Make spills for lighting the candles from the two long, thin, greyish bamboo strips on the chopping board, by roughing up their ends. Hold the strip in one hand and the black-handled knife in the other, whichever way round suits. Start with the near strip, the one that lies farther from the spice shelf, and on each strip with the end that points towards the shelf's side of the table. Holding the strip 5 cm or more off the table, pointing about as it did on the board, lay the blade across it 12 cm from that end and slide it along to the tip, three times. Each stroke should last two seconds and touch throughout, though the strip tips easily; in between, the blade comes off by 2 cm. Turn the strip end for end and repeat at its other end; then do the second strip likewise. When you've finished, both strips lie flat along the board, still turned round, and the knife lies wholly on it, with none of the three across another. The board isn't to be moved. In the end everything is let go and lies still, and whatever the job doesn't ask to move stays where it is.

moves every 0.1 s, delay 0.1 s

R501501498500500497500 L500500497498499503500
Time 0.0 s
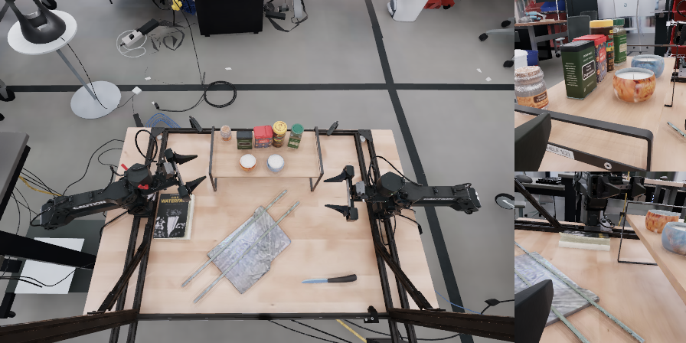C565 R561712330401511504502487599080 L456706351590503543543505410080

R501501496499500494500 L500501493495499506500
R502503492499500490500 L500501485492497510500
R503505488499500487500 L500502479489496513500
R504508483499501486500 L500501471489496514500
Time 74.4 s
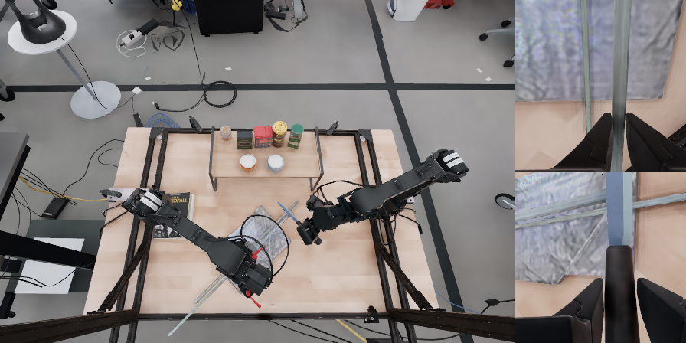C565 R543724304447585497566543561019 L487728270499600499570500429008

R504490503
R494483492
R485480485
R489487489
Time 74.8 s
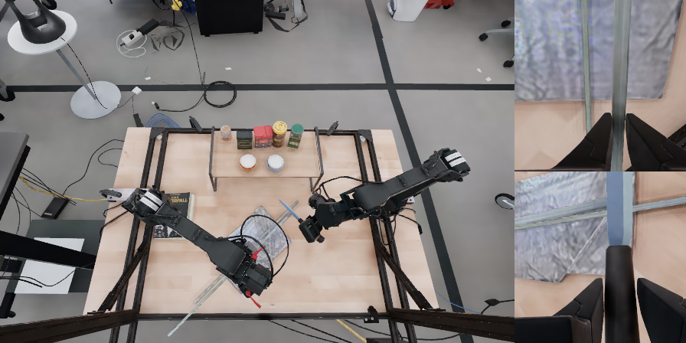C565 R541718302447585497566543562019 L487728270499600499570500429008

R497496497
hold
hold
hold
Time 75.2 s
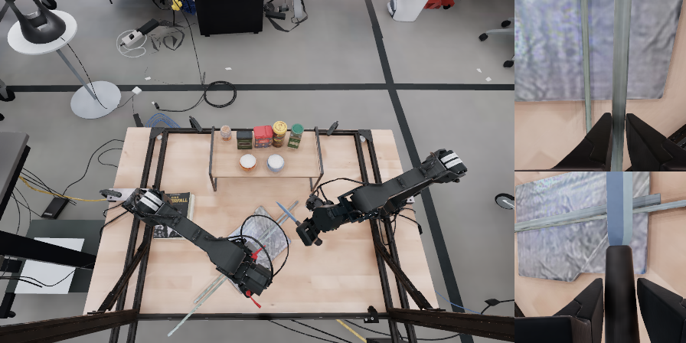C565 R540717301447585497566543562019 L487728270499600499570500429008

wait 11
R488499490
R478499479
R476499477
R476500477
R475500475
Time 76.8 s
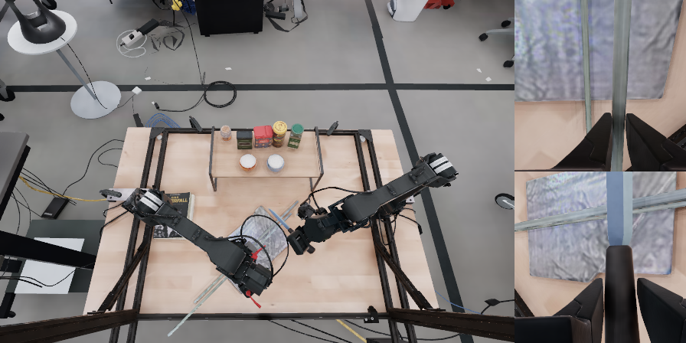C565 R531717293448585497566543562019 L487728270499600499570500429008

R475501475
R476503477
R477507478
R486514487
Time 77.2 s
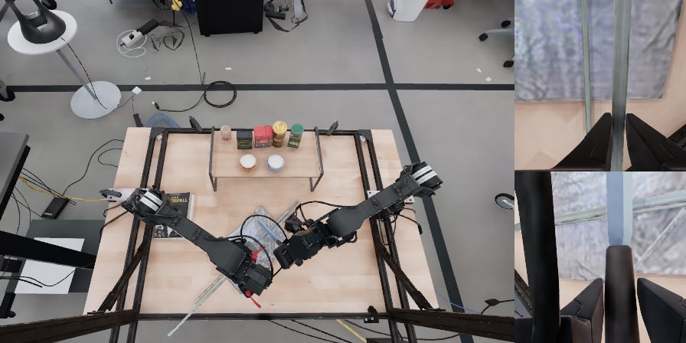C565 R522719284448585497566542562019 L487728270499600499570500429008

R494518494
R499518499
R500515500
R504509504
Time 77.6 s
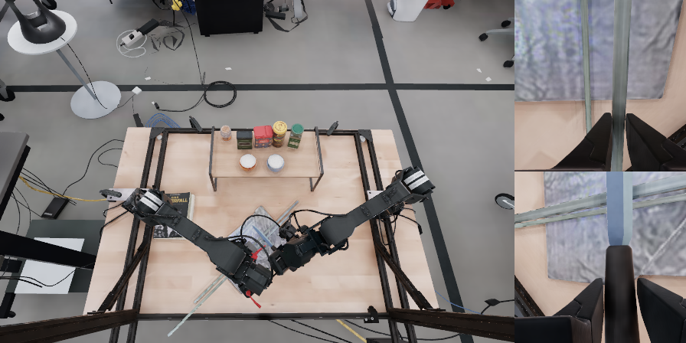C565 R520726282448585497566543562019 L487728270499600499570500429008

R508504508
R511503511
R511502510
R511501510
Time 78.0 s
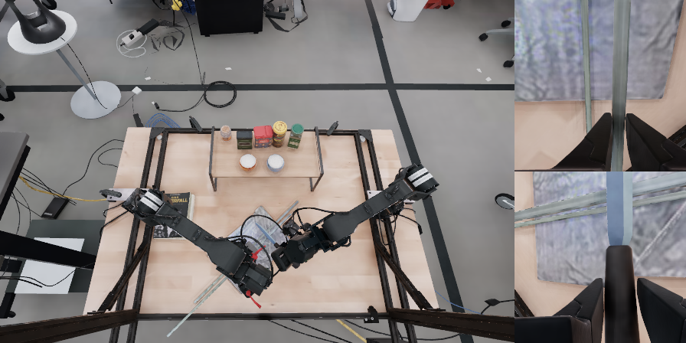C565 R524727286447585498566543562019 L487728270499600499570500429008

R511501510
R510501510
R510501511
R510501510
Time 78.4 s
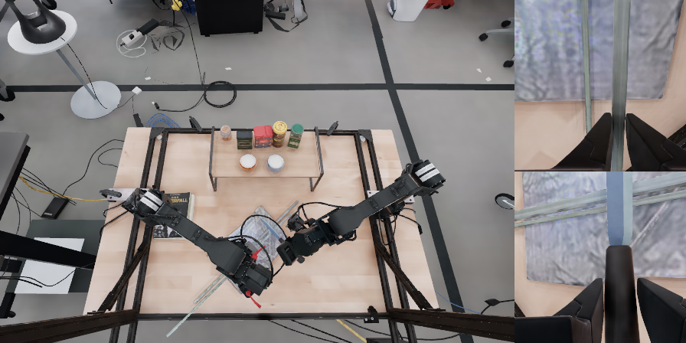C565 R528727290447585497566543562019 L487728270499600499570500429008

R510501511
R511501510
R511502510
R510502510
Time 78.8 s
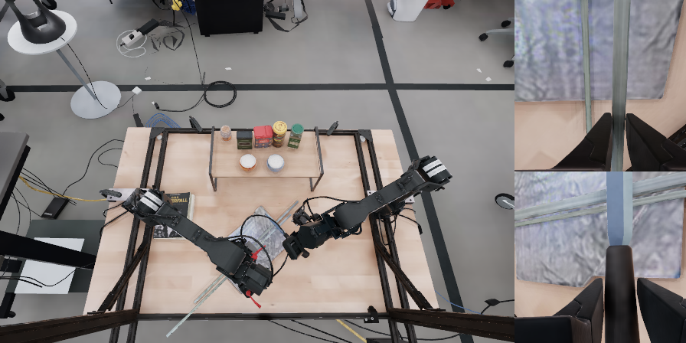C565 R532727294447585497566543561019 L487728270499600499570500429008

R510502510
R511501510
R511501510
R510502511
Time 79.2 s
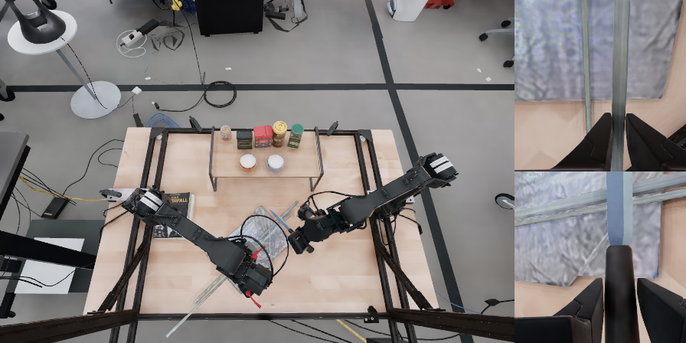C565 R537728298447585497566543561019 L487728270499600499570500429008

R510501511
R511502510
R510502510
R510501510
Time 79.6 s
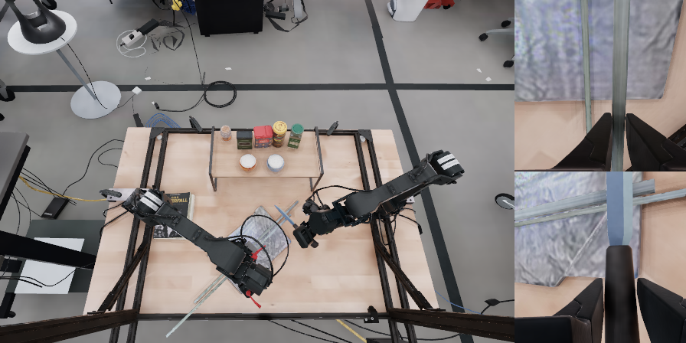C565 R541728302447585497566543561019 L487728270499600499570500429008

R510501510
R507495506
R504489503
R494481494
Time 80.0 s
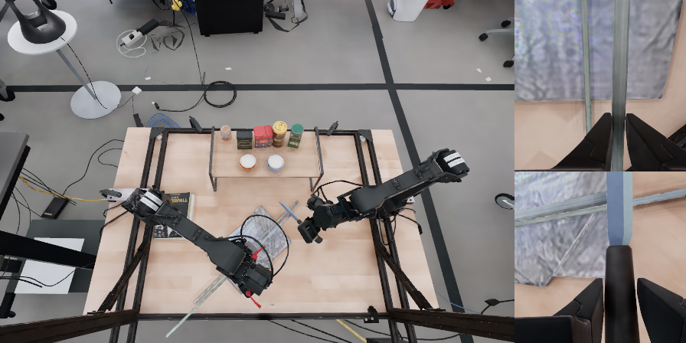C565 R544726305447585497566543561019 L487728270499600499570500429008

R486478485
R489485489
R496495497
hold
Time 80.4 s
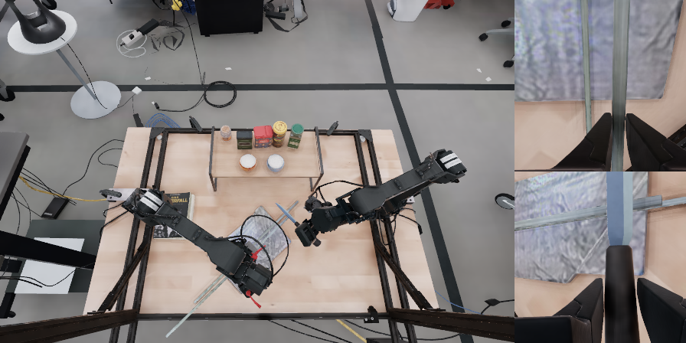C565 R540721301447585497566543561019 L487728270499600499570500429008

hold
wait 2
R500499500502496500490 L500505508
R500498499503493500490 L501512516
R500496499504490500490 L503518525501500499493
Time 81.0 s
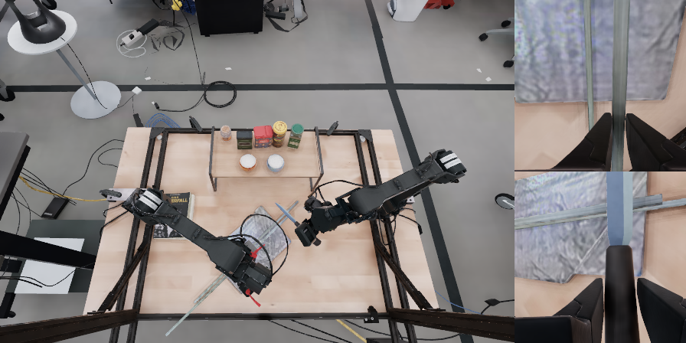C565 R540721301448585497563542566019 L487730273499600499570500429008

R500495500504489500490 L503520529
R501496500504488499490 L503521530
R500496499503492500490 L502516522
R500497499504489500490 L502514519
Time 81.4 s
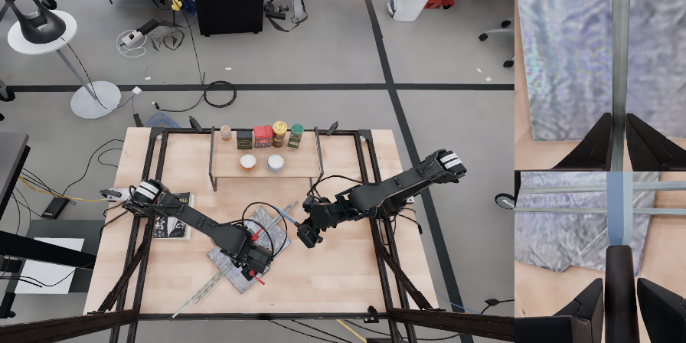C565 R540719301449586493553538576019 L488737284500600499570499428008

R500497500505484500490 L502515522501500499493
R500498501507481500490 L502518526
R501500499507481499490 L502518527
R500500499506484499490 L503517524
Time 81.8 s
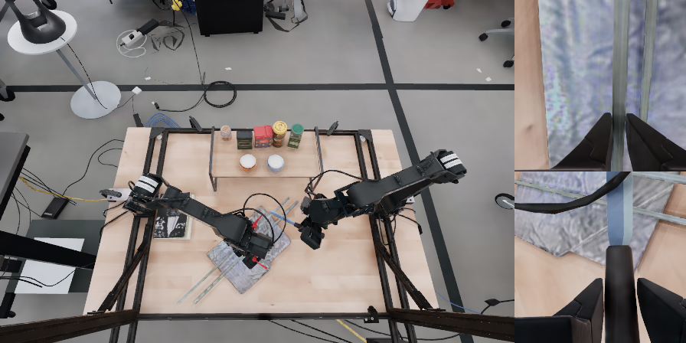C565 R540718301452587488534531589019 L488744293501600500570500429008

R500499500504488500490 L502516519
R500500500503491500490 L501514515
R500500500502493500490 L501512512
R500500500502495500490 L501509510
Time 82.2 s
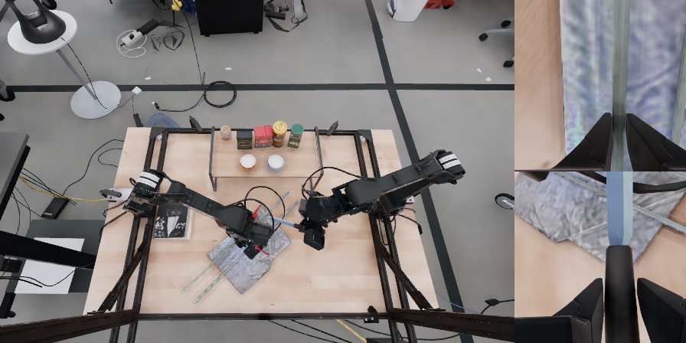C565 R540718301454588485521527594019 L489749300501600500570499429008

R500500500502495500490 L500509505
R500500500501496500490 L500509502
R500500500501496500490 L500509501
R500500500501497500490 L500506501
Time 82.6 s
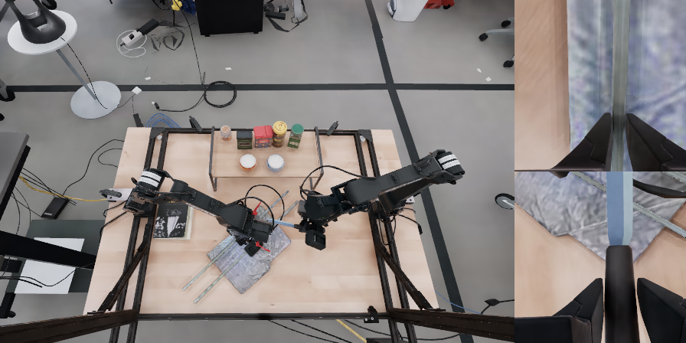C565 R541718301455588484516525595019 L489752301501600500570499428008

R500500500501497499490 L500506501
L500504500
L500505500
L500505500
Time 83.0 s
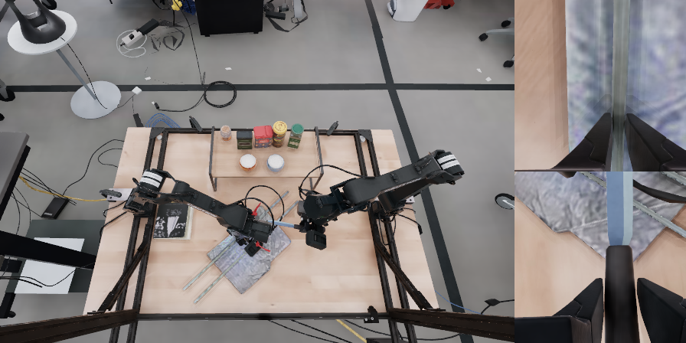C565 R541718301457589483513524596019 L489754301501600500570499429008

L500504500
L500502500500500500518
L500501500500500500518
L500501501500499500515
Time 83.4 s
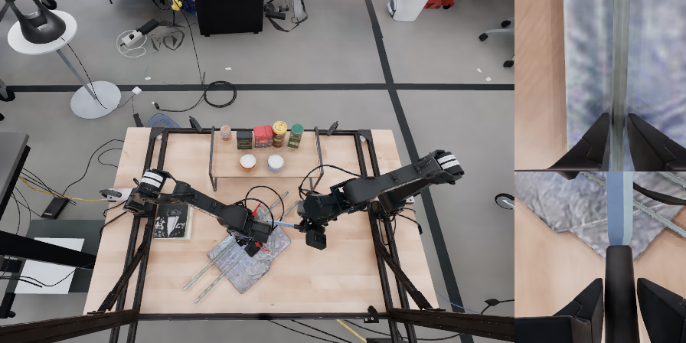C565 R541718301457589483513524596019 L489755301501600500570499429023

hold
hold
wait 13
R500501500503494500490 L499489500
R500501500505488500490 L500478500
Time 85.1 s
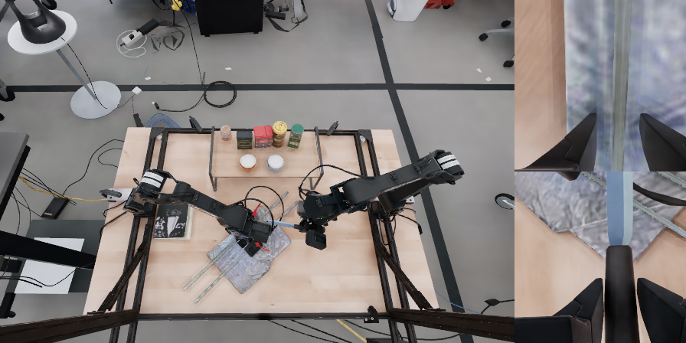C565 R541718301457589483511524597019 L489754301501600500570499429025

R499499499505486500490 L493470502
R497499498504487500490 L486468503
R496500497504487500490 L483467504
R498501498503492499490 L488479503
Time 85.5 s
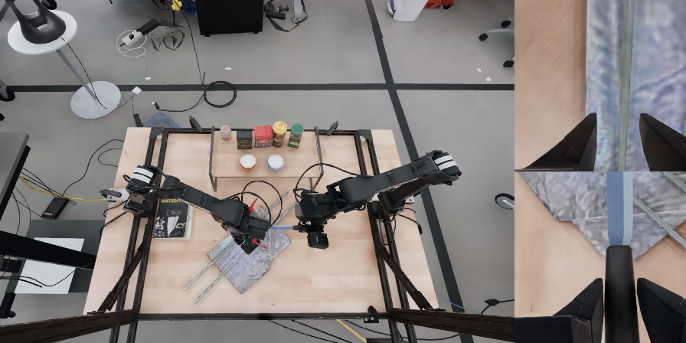C565 R540718301461590481492518598019 L485741302501600500570499429025

R491500496504489500490 L484484504
R484499493505485500490 L478484506
R476504489507481500490 L472481507
R472509486507481499490 L472481507
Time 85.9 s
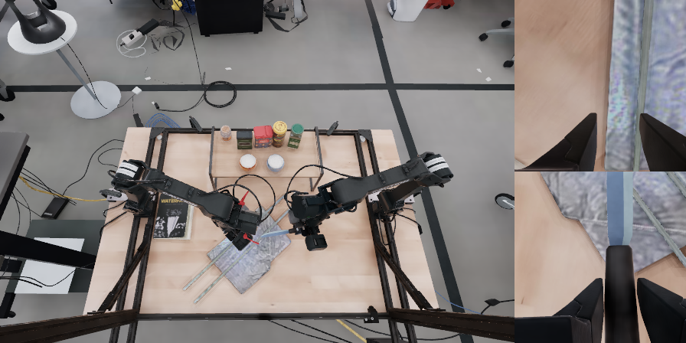C565 R534719298465591479473511596019 L477734304501600500570499429025

R473517487505483499490 L470486507
R477522489504486500490 L466491509
R479525490504487500490 L465493509
R486516493503492500490 L477496506
